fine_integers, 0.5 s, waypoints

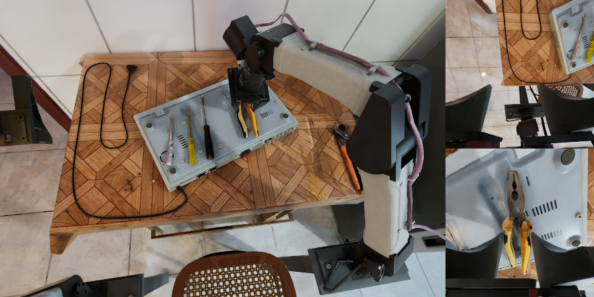R 435 -94 62, 33 -1 -94, 1 -100 1, 51. L 278 359 229, 49 -1 -87, 1 -100 1, 86. Camera 46 58 589, 44 -12 -89, -13 -99 7
43528,-9372,6248,30843,115,5245,5110,27788,35902,22901,30337,120,7850,8584

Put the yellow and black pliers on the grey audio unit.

43632,-9125,6029,30826,106,5288,1019,27793,35900,22910,30329,115,7868,8700
